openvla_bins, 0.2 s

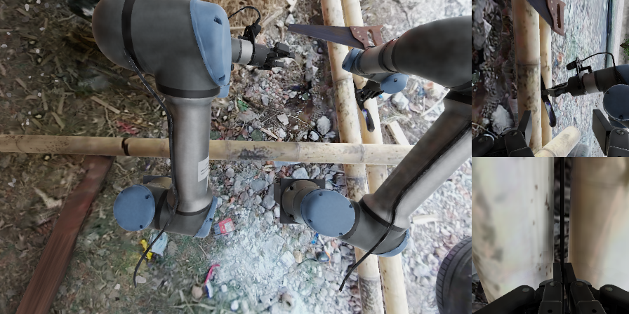R 618 -274 1004, 6 37 93, 99 -10 -2, 5. L 199 -374 789, 91 -6 42, 41 -12 -91, 60. Camera 1128, -2 -8 -100

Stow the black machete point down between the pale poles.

128 128 128 127 128 128 59 128 128 128 128 128 128 175
